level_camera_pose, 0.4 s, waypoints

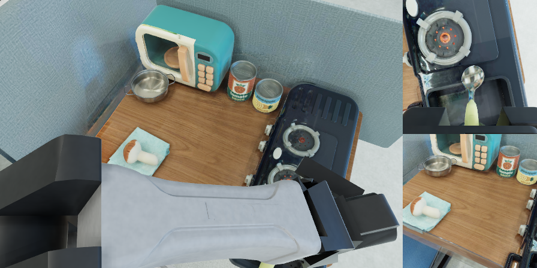R 131 539 89, 18 95 27, 81 1 -59, 18. Camera 607, 0 86 52, 100 0 0
R533635272518595527581501441018

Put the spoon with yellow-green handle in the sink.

R533636270519594527581501441003
